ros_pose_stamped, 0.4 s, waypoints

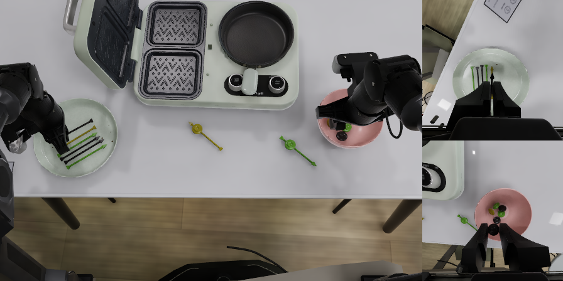R 319 -233 83, 11 4 -99, 8 -100 -3, 20. L 310 337 53, -5 4 -100, 87 49 -2, 2. Camera 2 -4 857, 34 4 -94, 0 -100 -4
right_pose: {position: {x: 0.3192, y: -0.2334, z: 0.0833}, orientation: {x: -0.998, y: -0.041, z: -0.055, w: 0.017}}
right_gripper: {position: 0.0197}
left_pose: {position: {x: 0.3102, y: 0.3370, z: 0.0534}, orientation: {x: -0.507, y: -0.861, z: -0.005, w: 0.033}}
left_gripper: {position: 0.0020}

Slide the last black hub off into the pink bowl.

right_pose: {position: {x: 0.3157, y: -0.2463, z: 0.0653}, orientation: {x: -0.999, y: -0.029, z: -0.036, w: 0.012}}
right_gripper: {position: 0.0092}
left_pose: {position: {x: 0.3174, y: 0.3486, z: 0.0354}, orientation: {x: -0.476, y: -0.878, z: -0.022, w: 0.038}}
left_gripper: {position: 0.0000}
